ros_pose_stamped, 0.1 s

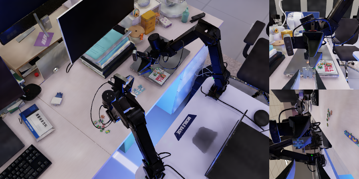R 357 -49 137, -1 99 -11, -2 -11 -99, 29. L 362 19 150, 3 -100 6, -100 -3 2, 21. Camera -120 610 1219, 33 -43 -84, -79 -61 0
right_pose: {position: {x: 0.3570, y: -0.0493, z: 0.1373}, orientation: {x: -0.746, y: 0.004, z: 0.011, w: 0.666}}
right_gripper: {position: 0.0286}
left_pose: {position: {x: 0.3621, y: 0.0191, z: 0.1503}, orientation: {x: 0.498, y: -0.472, z: 0.518, w: 0.510}}
left_gripper: {position: 0.0214}

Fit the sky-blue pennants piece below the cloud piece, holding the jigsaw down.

right_pose: {position: {x: 0.3600, y: -0.0251, z: 0.1516}, orientation: {x: -0.698, y: -0.001, z: 0.007, w: 0.716}}
right_gripper: {position: 0.0296}
left_pose: {position: {x: 0.3593, y: 0.0201, z: 0.1578}, orientation: {x: 0.482, y: -0.477, z: 0.521, w: 0.518}}
left_gripper: {position: 0.0155}
